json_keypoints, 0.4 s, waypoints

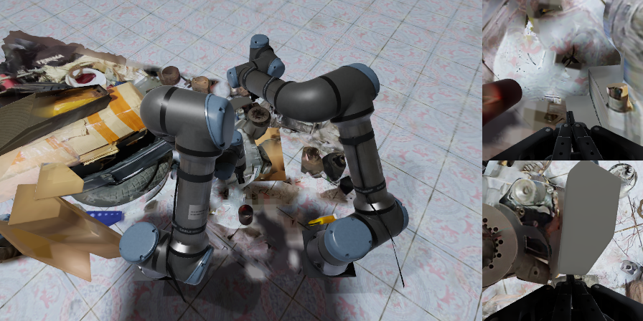R 731 -59 278, -5 6 -100, 82 57 0, 0. L 369 12 99, -12 -7 -99, 97 19 -13, 0. Camera -175 -6 1206, 51 1 -86, -1 -100 -2
{"right": {"points": [737.2, -66.5, 397.5, 723.2, -64.6, 278.0, 739.6, -53.1, 277.9]}, "left": {"points": [383.9, 20.3, 217.5, 379.0, 13.4, 97.4, 359.6, 9.6, 100.1]}}

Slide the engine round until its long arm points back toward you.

{"right": {"points": [738.0, -56.2, 398.4, 723.9, -53.9, 278.8, 740.2, -41.7, 278.9]}, "left": {"points": [385.5, 12.8, 220.1, 381.6, 4.5, 100.0, 362.2, 0.3, 102.6]}}
